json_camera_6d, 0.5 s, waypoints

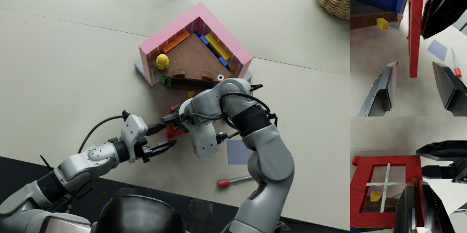R 4 16 850, -34 23 91, -86 32 -40, 6. L -16 42 884, 87 -31 38, 48 69 -54, 45. Camera 936, 0 -25 -97
{"right": {"position": [0.004, 0.016, 0.850], "rotation": [0.383, 0.919, -0.091, -0.859, 0.318, -0.401], "gripper": 0.006}, "left": {"position": [-0.016, 0.042, 0.884], "rotation": [0.094, -0.652, -0.752, 0.477, 0.693, -0.541], "gripper": 0.045}}

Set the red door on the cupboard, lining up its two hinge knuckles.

{"right": {"position": [0.004, 0.016, 0.850], "rotation": [0.383, 0.919, -0.091, -0.859, 0.318, -0.401], "gripper": 0.000}, "left": {"position": [0.005, 0.035, 0.898], "rotation": [0.097, -0.663, -0.743, 0.486, 0.682, -0.546], "gripper": 0.044}}
